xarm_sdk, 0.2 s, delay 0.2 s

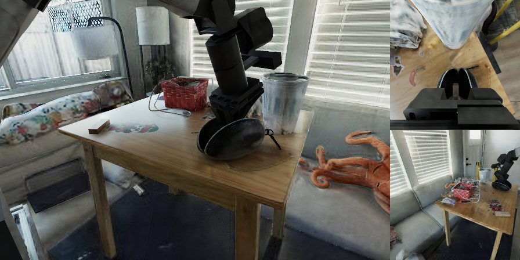R 471 -157 39, 40 -6 -92, -14 -99 0, 12. Camera 105 -440 244, 62 67 -40, 73 -68 -1
arm.set_servo_cartesian([471.1, -156.6, 38.7, 180.0, -23.6, -8.3])
arm.set_gripper_position(139)

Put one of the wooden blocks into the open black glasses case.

arm.set_servo_cartesian([472.4, -155.0, 38.9, 180.0, -23.7, -7.8])
arm.set_gripper_position(0)
